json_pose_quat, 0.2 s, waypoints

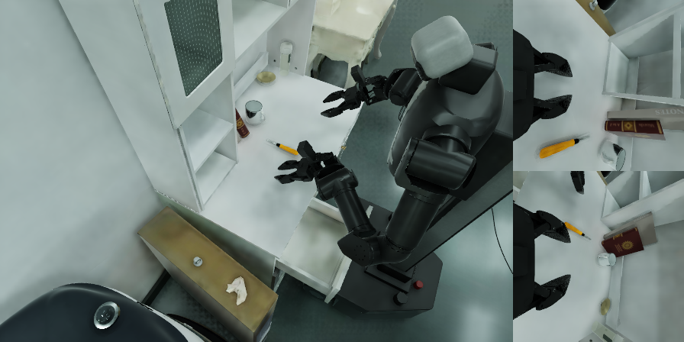R 403 -208 166, 78 21 -59, 25 -97 -2, 74. L 439 130 64, 79 12 -60, 16 -99 1, 42. Camera 160 805 1118, 28 -50 -82, -87 -49 0
{"right": {"position": [0.403, -0.208, 0.166], "rotation": [0.065, -0.884, -0.110, -0.450], "gripper": 0.074}, "left": {"position": [0.439, 0.130, 0.064], "rotation": [0.030, -0.890, -0.075, -0.448], "gripper": 0.042}}

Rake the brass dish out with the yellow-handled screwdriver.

{"right": {"position": [0.412, -0.149, 0.145], "rotation": [0.077, -0.883, -0.114, -0.450], "gripper": 0.061}, "left": {"position": [0.442, 0.193, 0.063], "rotation": [0.047, -0.889, -0.102, -0.445], "gripper": 0.045}}
